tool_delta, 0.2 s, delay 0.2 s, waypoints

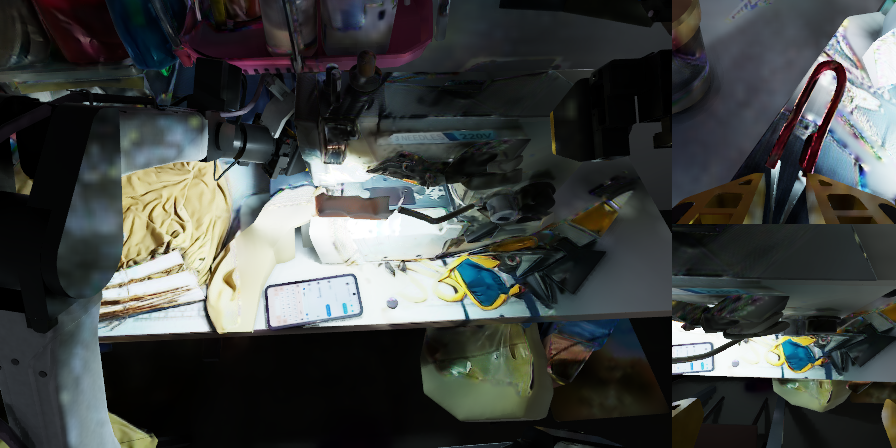R 257 239 233, -4 88 48, 100 0 9, 94. L -37 510 435, 74 57 35, 54 -20 -81, 20. Camera 639, 3 87 50, 100 -3 0

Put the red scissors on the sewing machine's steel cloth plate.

R500500500 L497499500501499500510
